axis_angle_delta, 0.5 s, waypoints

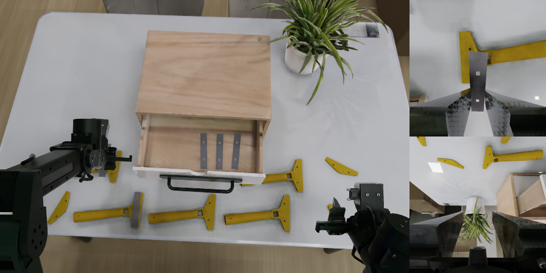R 311 -318 233, 75 0 -66, 0 100 1, 44. L 461 272 85, 33 7 -94, 3 100 9, 17. Camera 154 -14 969, 39 1 -92, 1 -100 -1

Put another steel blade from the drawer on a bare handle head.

right position: 0.0 0.0 0.0; gripper: 4.4
left position: 0.8 -0.8 -5.3; rotation: 0.95 0.00 -0.30 0.3; gripper: 0.2
